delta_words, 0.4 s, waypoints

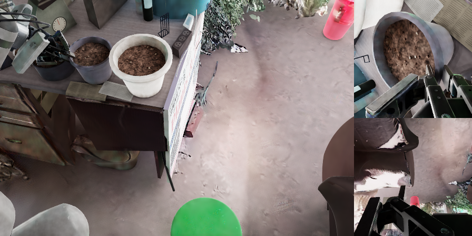R 508 533 112, 19 87 46, -92 -1 40, 88. L -365 719 703, 54 80 27, -72 60 -34, 19. Camera 1111, 0 84 54, 100 0 0

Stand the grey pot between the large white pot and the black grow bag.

R open 1 L right 3 down 10 near 12 tipnear 2 cw 1 close 1
